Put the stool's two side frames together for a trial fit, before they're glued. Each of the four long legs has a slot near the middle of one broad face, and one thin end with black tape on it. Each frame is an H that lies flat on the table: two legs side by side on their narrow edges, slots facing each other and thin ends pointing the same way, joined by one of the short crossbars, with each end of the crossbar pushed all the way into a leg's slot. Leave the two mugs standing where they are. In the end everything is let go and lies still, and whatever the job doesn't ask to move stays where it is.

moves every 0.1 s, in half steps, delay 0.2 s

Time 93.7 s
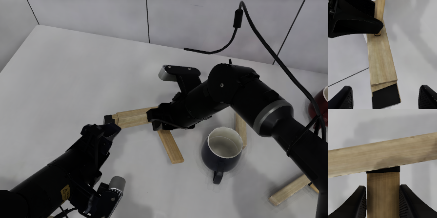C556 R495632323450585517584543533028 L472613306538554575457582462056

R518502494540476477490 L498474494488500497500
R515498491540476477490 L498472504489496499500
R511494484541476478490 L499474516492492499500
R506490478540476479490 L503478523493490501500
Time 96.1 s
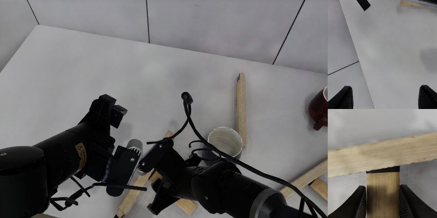C556 R495651299460586531563501577028 L476607311528567569460573445056

R503520500
R503516500
R503516500
R503516500
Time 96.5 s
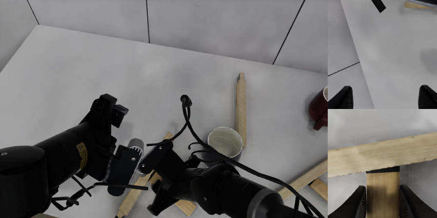C556 R494652299459586531563502578028 L476607311529567569461574445056

R503516500
R504514499
R503508500
hold
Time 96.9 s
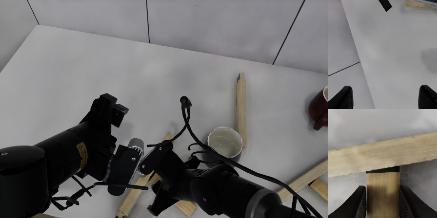C556 R495653299460586531563501577028 L476607311529566569461574445056

hold
hold
R501500502502500499524
R501500502502500499524
R500500500500500500520
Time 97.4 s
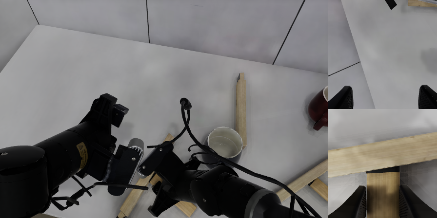C556 R495654299460586532563501577029 L476607311529566569461574445056

hold
hold
hold
hold
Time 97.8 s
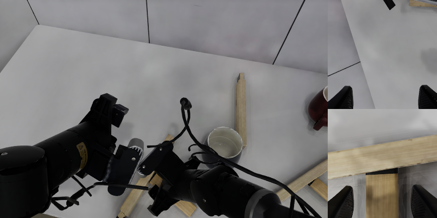C556 R495654299460586532564501577050 L476607311529566569461574445056

hold
R502500496
R507482492
R513464487
R519440492498502501500 L502510499493504501500
R524422499498506501500 L502518496487506503500
R521422527501514504500 L508528491480508503500
R519426554501520507500 L515534486475510504500
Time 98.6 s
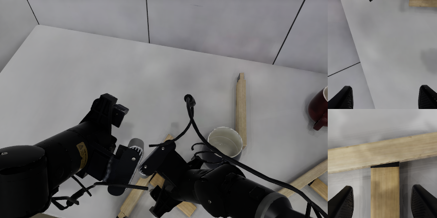C556 R496649297460586531563502578050 L476607312529567568460573445056

R517434568502524509500 L518536484474512502500
R520440575500526510500 L519534482474512502500
R523446576500526510500 L522534480473512501500
R527452578499526508500 L524532479474510500500
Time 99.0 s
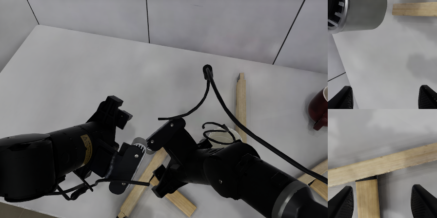C556 R498637305459584536570504571050 L478612311529575559457565438056

R520466555498520507500 L519524482480508500500
R524468554496522505500 L521524481480508500500
R531466560495524506500 L522524480480508500500
R540460571496528508500 L527530476474510500500
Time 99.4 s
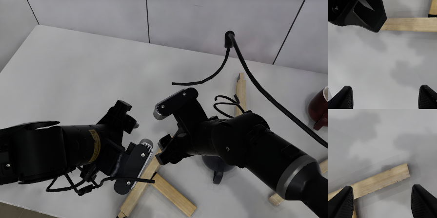C556 R501630316461582541579508561050 L480617309530583547453556432056

R533468555498520504500 L522522480480508500500
R539472553496522505500 L524522479480508500500
R546474556495524504500 L526524478479506499500
R557470567494528502500 L527528476476506501500
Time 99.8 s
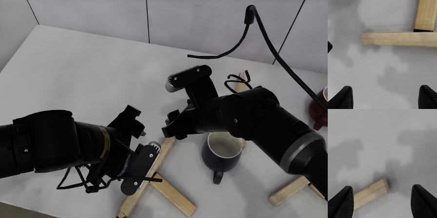C556 R506625325463582544585511551050 L483621306530588538450548428056

R545476551496522501500 L522522480480506500500
R552484548494524499500 L522522480480506500500
R561492549492526499500 L523524477478506502500
R573494558489530499500 L528528474475508504500
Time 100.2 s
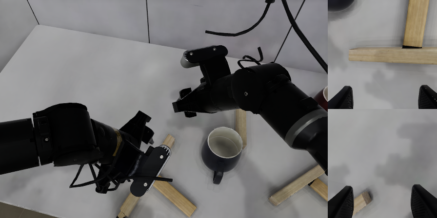C556 R512621334467582546591514540050 L487625304530591528447540425056

R582504553486532495500 L528532471471508505500
R584514546485534494500 L527534469469508506500
R579518537485530491500 L525530470471508505500
R580530529484530489500 L525530470471510505500
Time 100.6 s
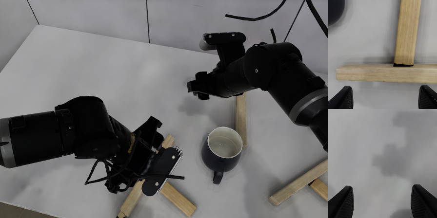C556 R522622342475585546596515524050 L491629301528595515445529422056

R580538522485530487500 L525528470471510505500
R575538515485528487500 L522526470472508504500
R569540507487526487500 L521522471474508502500
R560536499490522487500 L519518475476508501500
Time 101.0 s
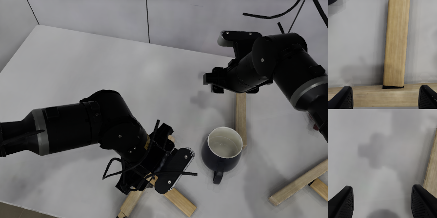C556 R534627347487590541599511508050 L495635298525597501441516421056

R553532497493520488500 L516516478478508502500
R545532493494516489500 L512512480481506502500
R541530494494514492500 L509510483484504502500
R530522497495510494500 L506506485487504500500
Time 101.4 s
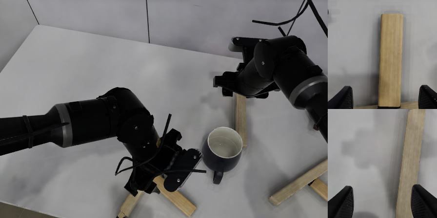C556 R542633346497593537600505496050 L499638296524596490439507421056

R526514498499510496500 L506504485489504499500
R523512497502508496500 L506502485489504499500
R524512494503508498500 L507502487490504500500
R522506496505508496500 L506502488490504500500
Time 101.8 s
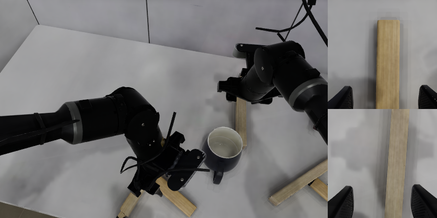C556 R545637345501594534600502491050 L500640295523596485438503422056

R522500496508508497500 L505502486490504500500
R520496500508506497500 L503502488489502499500
R516492501506504498500 L501500489492502499500
R512490503506502498500 L500498490493502498500
